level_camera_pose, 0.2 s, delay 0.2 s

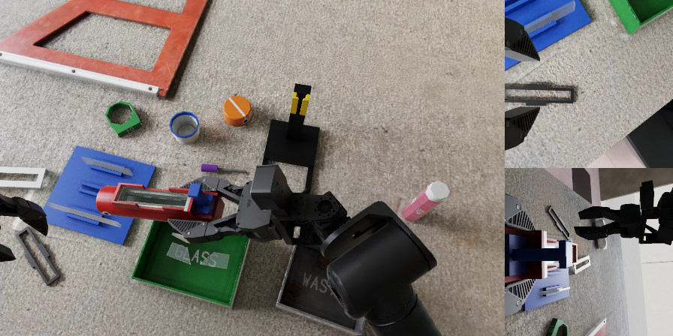R -121 624 206, -92 35 15, 20 9 98, 52. L -402 678 163, 14 98 -14, -73 1 -68, 59. Camera 761, 0 91 41, 100 0 0
R470656302408535515520509598052 L399669291514598486427501432059

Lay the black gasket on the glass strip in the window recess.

R470656302408535515520509598038 L396675288512598485424500435059
